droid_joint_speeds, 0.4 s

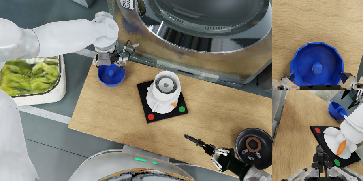R joints -74 22 -7 97 -12 29 -5, 304 -183 221, 39 78 -49, 81 -4 58, 8. L joints -25 -54 95 -72 20 -30 46, 516 242 209, 0 0 -100, -24 97 0, 82. Camera 105 22 1264, 31 8 -95, 26 -97 0

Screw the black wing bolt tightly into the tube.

[0.07, -0.10, 0.04, 0.23, -0.60, -0.18, 0.06, 0.99, 0.00, 0.00, 0.00, 0.00, 0.00, 0.00, 0.00, 0.14]
